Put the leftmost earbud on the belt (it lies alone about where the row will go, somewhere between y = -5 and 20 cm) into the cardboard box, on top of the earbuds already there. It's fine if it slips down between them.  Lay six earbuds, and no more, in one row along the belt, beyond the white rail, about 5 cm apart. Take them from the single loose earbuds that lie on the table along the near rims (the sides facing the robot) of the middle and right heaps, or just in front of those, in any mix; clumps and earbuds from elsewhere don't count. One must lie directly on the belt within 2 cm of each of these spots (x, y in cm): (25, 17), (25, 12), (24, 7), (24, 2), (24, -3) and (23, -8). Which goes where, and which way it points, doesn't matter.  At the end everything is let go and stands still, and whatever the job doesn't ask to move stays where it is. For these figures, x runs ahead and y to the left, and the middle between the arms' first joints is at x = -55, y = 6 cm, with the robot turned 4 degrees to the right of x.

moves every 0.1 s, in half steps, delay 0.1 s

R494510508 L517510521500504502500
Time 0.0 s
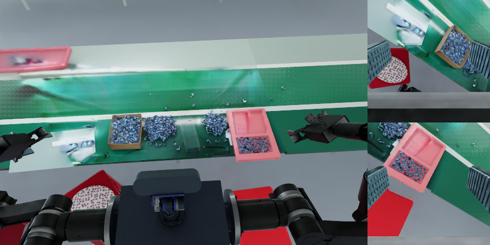C556 R608681366494581559581470549085 L358684350501582558576462553086

R487522517496502504500 L531518546502506502500
R478536529494502504495 L550530571502510504494
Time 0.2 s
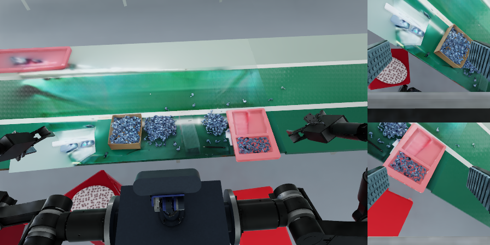C556 R607682367494581559581469550085 L360686353501582558577463551086

R470548536494500504495 L565538590502514506494
R466556538492500504492 L570544598502514506492
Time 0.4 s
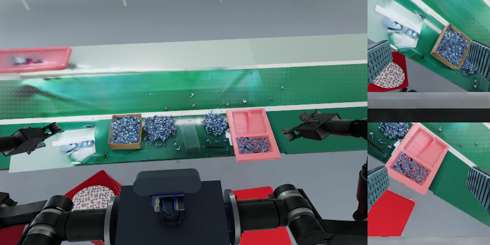C556 R604686371494582557581471551083 L366689361502581558581465547083

R462560540490502503500 L572544601502514506500
R459562542490502503494 L574546599502516506500
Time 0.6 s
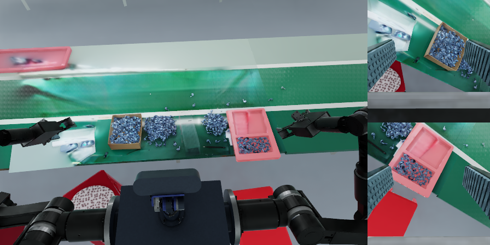C556 R600692375493584554582474552078 L374694372503581559584467542078

R460564540490500503495 L576548597502516508500
R460566538490500503492 L578548597502516508493
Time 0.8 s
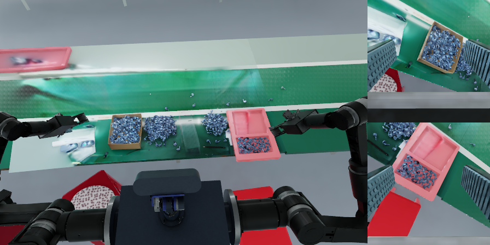C556 R596698379492585551582476553074 L382699382504581559588469536078

R458566536490502503500 L580550595502518508493
R458566536490502503494 L583552591502518508492
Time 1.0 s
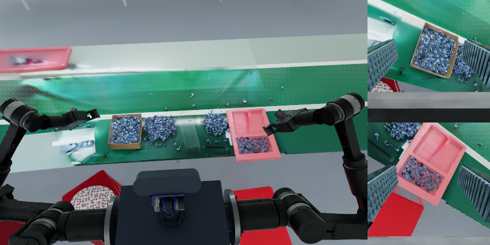C556 R590706384491587548582479553068 L393706395505580559592473529070

R458566534490500503500 L585552589504518508500
R458568530490500503493 L587552587504518508495
